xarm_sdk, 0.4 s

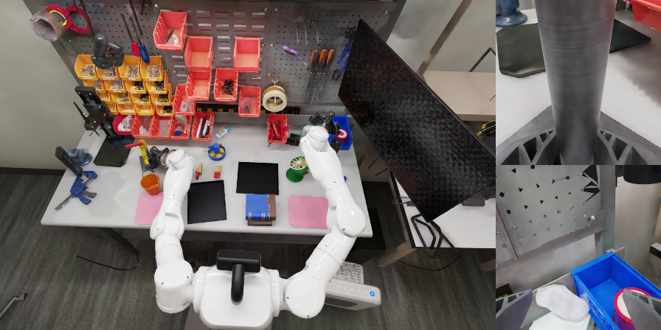R 756 -356 281, 82 -38 -42, -46 -88 -11, 66. L 641 537 40, 37 79 -49, 90 -43 0, 22. Camera -113 -34 1198, 54 3 -84, 7 -100 1
right.set_servo_cartesian([755.7, -356.1, 280.8, -165.3, -64.2, -41.0])
right.set_gripper_position(714)
left.set_servo_cartesian([641.4, 537.0, 40.2, 179.8, -60.5, 64.7])
left.set_gripper_position(238)

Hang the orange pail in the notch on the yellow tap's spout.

right.set_servo_cartesian([755.7, -356.2, 280.7, -165.3, -64.3, -41.0])
right.set_gripper_position(710)
left.set_servo_cartesian([638.0, 538.1, 40.4, 180.0, -60.5, 65.0])
left.set_gripper_position(0)
